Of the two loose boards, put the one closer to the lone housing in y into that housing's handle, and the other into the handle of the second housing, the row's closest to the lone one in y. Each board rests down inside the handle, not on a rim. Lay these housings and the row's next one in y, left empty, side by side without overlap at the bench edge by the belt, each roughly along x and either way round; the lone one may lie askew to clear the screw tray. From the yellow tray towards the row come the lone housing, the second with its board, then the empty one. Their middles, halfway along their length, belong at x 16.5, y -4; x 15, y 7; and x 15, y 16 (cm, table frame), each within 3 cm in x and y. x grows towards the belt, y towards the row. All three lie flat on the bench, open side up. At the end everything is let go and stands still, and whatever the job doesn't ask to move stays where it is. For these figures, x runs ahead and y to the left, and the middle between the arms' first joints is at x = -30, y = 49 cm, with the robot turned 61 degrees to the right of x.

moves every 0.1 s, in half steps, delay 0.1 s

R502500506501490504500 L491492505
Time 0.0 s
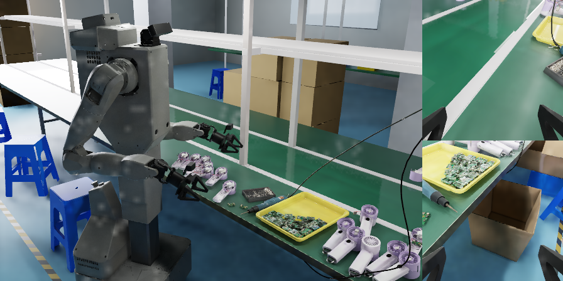C520 R492692607586539466464498407089e346678669 L539687724588535468466497406089e386679772

R504504511503480508500 L481484505
R508504521500462513500 L463470516
R513500525499450515500 L451462524
R516502532498432524500 L437450532e444464546
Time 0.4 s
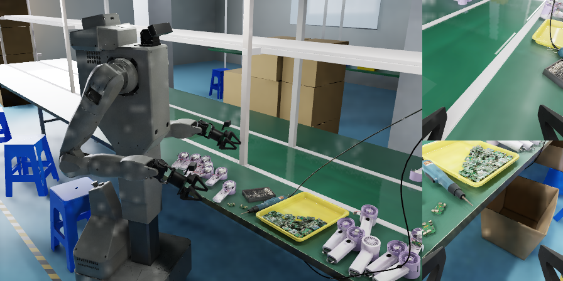C520 R494693611588544482481499402089e345678660 L535682727588534468467498406089e383677774

R522504541496416529500e514474265 L430442536e438454551
R522506549492402535500e538454222 L426438542
R523510558487386541500e572430186 L426440542
R523510564481370546500e610406161 L424440536
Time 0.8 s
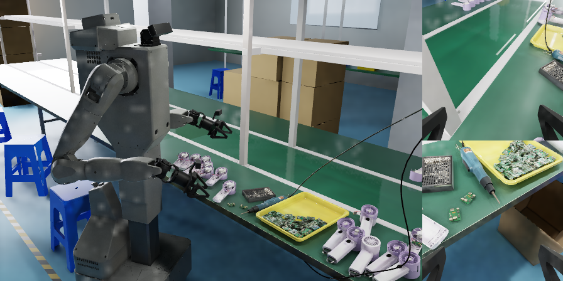C520 R497692617585552508512497401089e346676637 L523669735588534468467498406089e372668782

R522512565473354548500e652386148 L425440538
R519512563464342552500e694370152 L437452532
R513514548460348549500e700370186 L448464526
R505516530456352548500e701370219 L470484511
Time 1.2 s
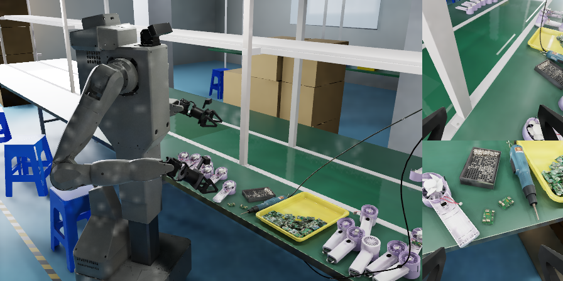C520 R502692629573558536547497412089e355673614 L510657743588535468466499406089e359657787

R497516514452364543500e699374254 L481490505
R492518501449368542500e698378285 L491492499e486494480
R484520487451382539500e677386316 L493498498e490498478
R487518481449384536500e680394340 L490494502
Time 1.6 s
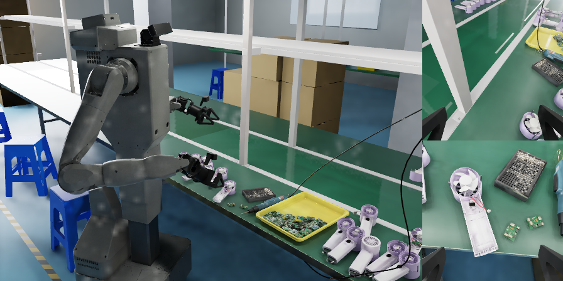C520 R505692638554565553574494433089e369668597 L507655744588535467466498406089e355653787

R487518477449386534500e680402364 L492496501
R496516484440372528500e703410387 L493498498
R504516494432356525500e729414409 L497502497
R512516504423340518500e748414428 L497502497
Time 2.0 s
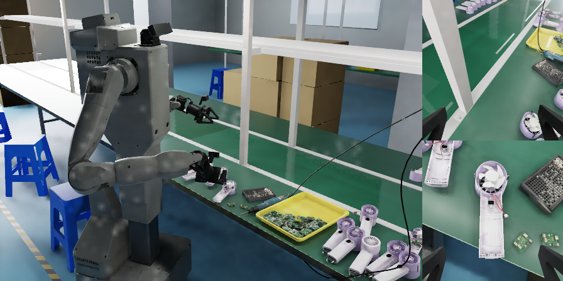C520 R506694642533573560591493459089e382663587 L507654745588535467466498406089e354653786

R519516510417326511500e763412444 L497502497
R526514514409312502500e772406458 L497502497
R532516518404298493500e781402471 L497502497e494500485
R541516523399286482500e782398484 Le497502486
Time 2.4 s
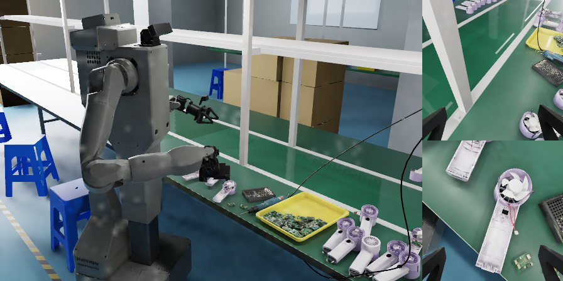C520 R506695648514580559599489491089e396659583 L506654745588535467466498406089e354653785

R547516530395272470500e781394495
R555516535393260458500e776392503
R562516541393248446500e768388510
R570514547396238432500e753388516
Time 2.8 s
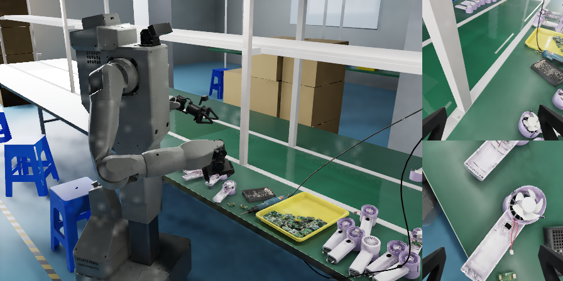C520 R508695654500586551595485526089e410654580 L506654745588535467466497406089e353653784

R575514553398228418500e737390519
R582514560404218407500e713398522
R584514567413212396500e704380515
R586516573424206385500e709324494
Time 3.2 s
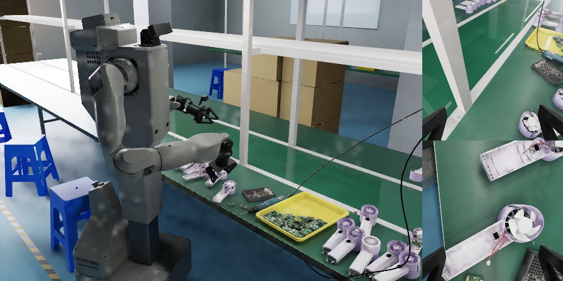C520 R511696659495593537574479563089e424647578 L506654745588535467466497406089e353653784

R588518576434202379500e702294487
R579530571439216386500e681314495
R574544567442228394500e664336506
R559552555443246404500e643362511
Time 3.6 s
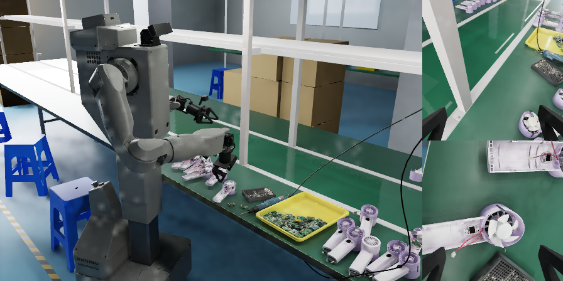C520 R516697665502596529544473586089e435637576 L506654745588535467466497406089e353653784

R546558545446268416500e621388515
R533554533447296430500e598410517
R518544519452332450500e575432517
R501538508458370466500e554452514
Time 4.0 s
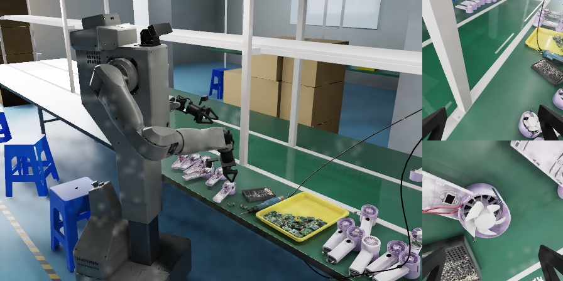C520 R524700671517596523485480597089e446627576 L506654745588535467466497406089e353653784

R492534496463404480500e540464511
R486528490471436490500e526476507
R494514489483466495500e515486505
R505498496496492500500
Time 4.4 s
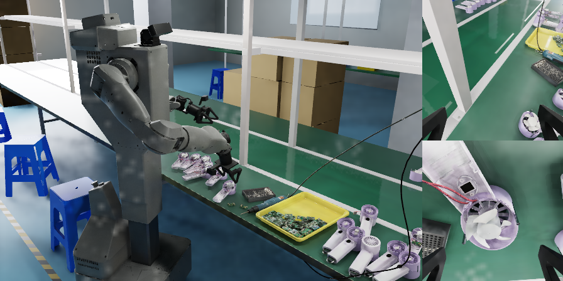C520 R522705671519597516439499580089e451622578 L506654745588535467466497406089e353653784

R506496500
R506498498
hold
hold
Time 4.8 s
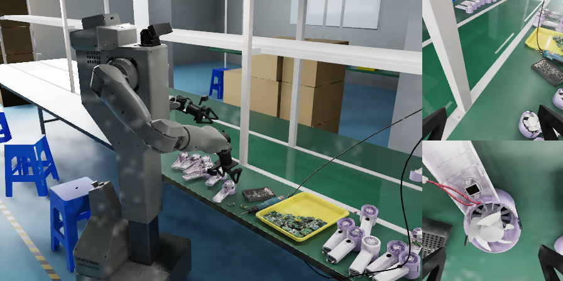C520 R522705671519597515438500578089e452622578 L506654745588535467466497406089e353653784

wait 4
R499508498499504498500
R499516496499508498500
R499524498500506500500
R494536500
R497538499
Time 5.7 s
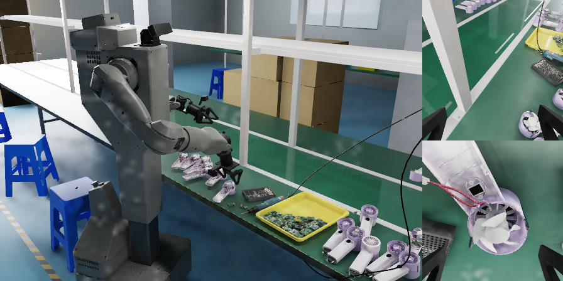C520 R524707670520597514441500581089e452623578 L506654745588535467466497406089e353653784

R496538501
R496532501
R498526501e492524507
R498518501e489524506
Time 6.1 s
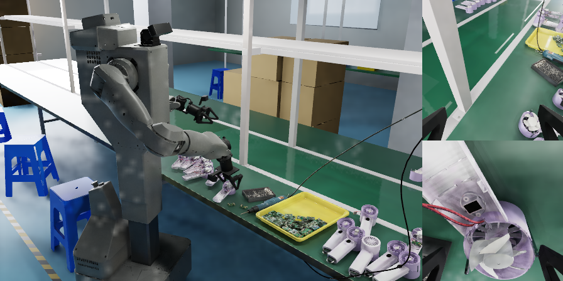C520 R524713670520597514441500581089e451626580 L506654745588535467466497406089e353653784

R494520500
R496510500
R499504498
hold
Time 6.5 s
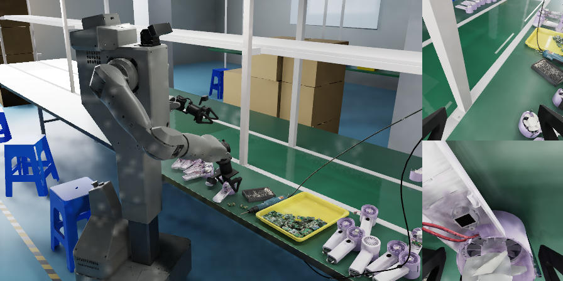C520 R523716671520597515442499581089e450629580 L506654745588535467466497406089e353653784

hold
R497502497498500501492
R492502495500500500492
R494500496500500500485
R499500496500500500485
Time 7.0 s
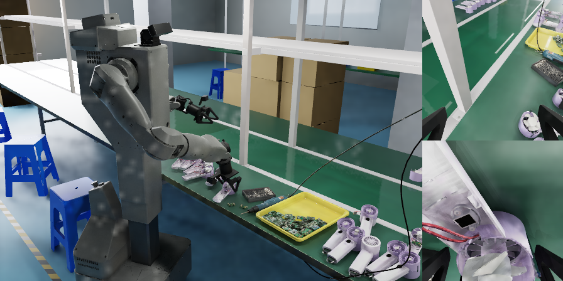C520 R523716670520597515441500581079e450629580 L506654745588535467466497406089e353653784

R497500499500500500485
R499500498500500500485
R499500498500500500485
R499498498499500498485
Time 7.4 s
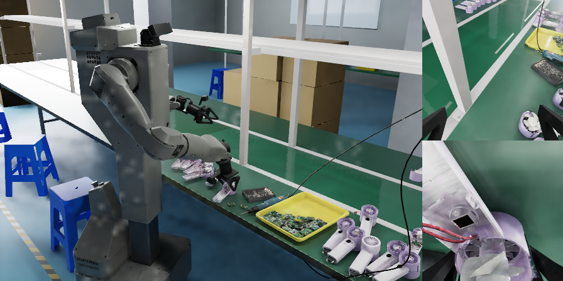C520 R522716671519597515441499581063e450629580 L506654745588535467466497406089e353653784

R499500498500500500492
R499500498500500500492
R499492498500500500492
R500486500
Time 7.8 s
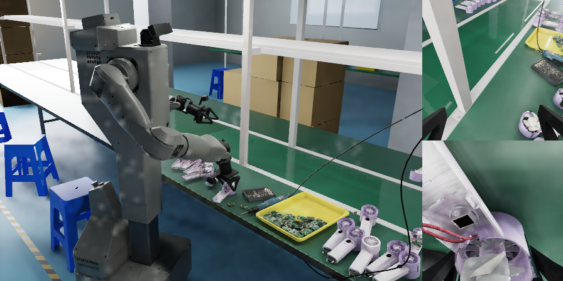C520 R522716670520597515441500581063e450629580 L506654745588535467466497406089e353653784

R503470501
R507454502
R540452511499512498490
R571460514499524498490
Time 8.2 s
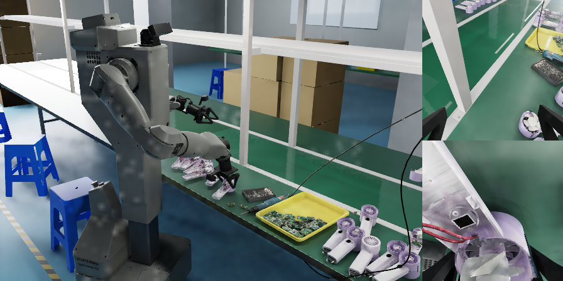C520 R523711670519597514443499582063e451628580 L506654745588535467466497406089e353653784

R597484526500532500490
R607498537502534499490
R615506541502536499490e573508584
R610506543503536501490e573502588
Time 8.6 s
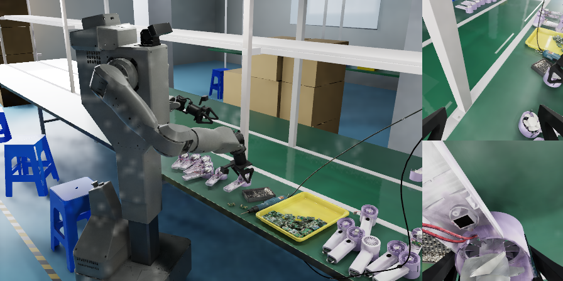C520 R543707673523597508463501593063e460629590 L506654745588535467466497406089e353653784

R619500539500536500490
R621494539499536498490
R623494540499538498490
R618500542500538500490
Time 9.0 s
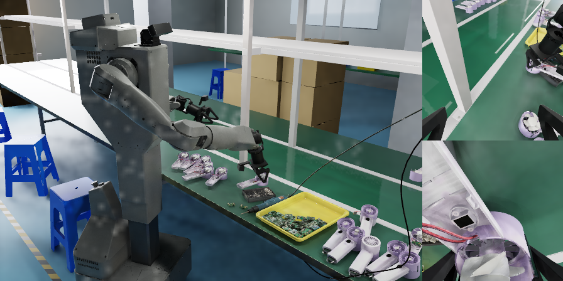C520 R565708678524597502488501599063e472631608 L506654745588535467466497406089e353653784

R620504543502540499490e562496646
R627506545502544499490e561490672
R599524538500534500490e547494657
R578538531500524500490e533498643
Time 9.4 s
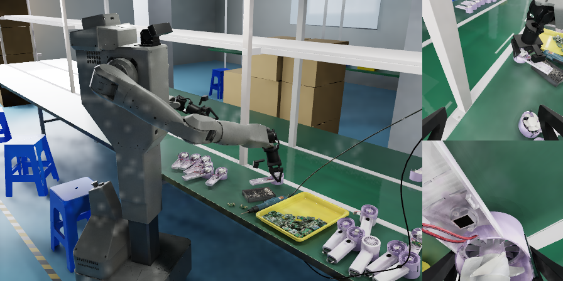C520 R583710682524597496510501600063e481631628 L506654745588535467466497406089e353653784

R548538527502514499490e518502608
R522534520500508500490e507508570
R505520513
R496516506
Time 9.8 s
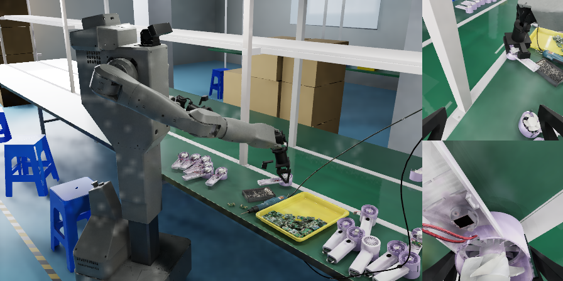C520 R593714686524597495519500598063e485630645 L506654745588535467466497406089e353653784

R499508498
hold
hold
hold
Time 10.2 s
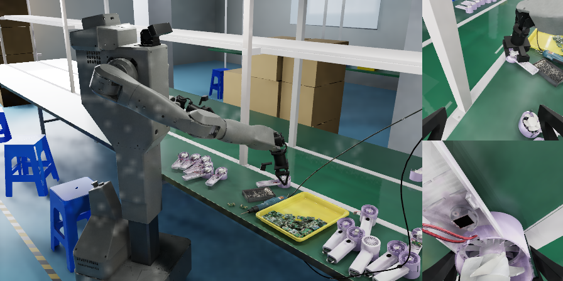C520 R591716686523597495519500598063e484632646 L506654745588535467466497406089e353653784

hold
R500498500500500500523
R500498500500500500523
R500484500500500500516
R500470500
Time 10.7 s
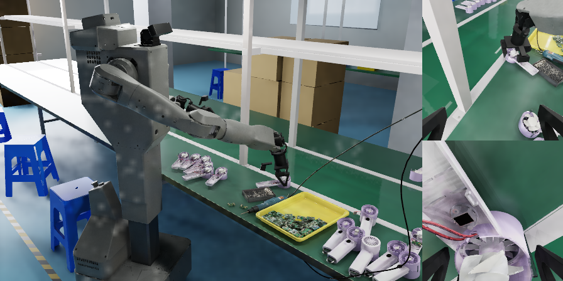C520 R591716686523597495519501598083e484631645 L506654745588535467466497406089e353653784

R499452498
R501438497
R477444479503512501500
R454454462503524503500
